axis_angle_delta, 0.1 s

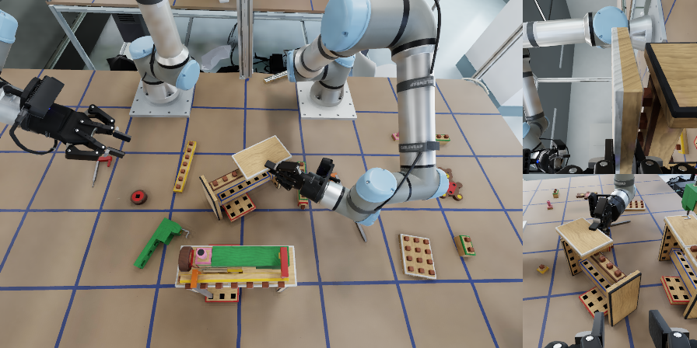R 515 -281 323, 5 82 -58, 100 -8 -2, 43. L 485 81 186, -48 -88 1, -1 0 -100, 17. Camera 869 24 809, -50 5 -87, 2 100 4

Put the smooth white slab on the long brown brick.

right position: -0.4 2.4 -0.5; rotation: -0.74 0.23 -0.63 2.5; gripper: 0.2
left position: 0.0 0.0 0.0; rotation: 0.12 -0.92 -0.37 0.1; gripper: 0.0
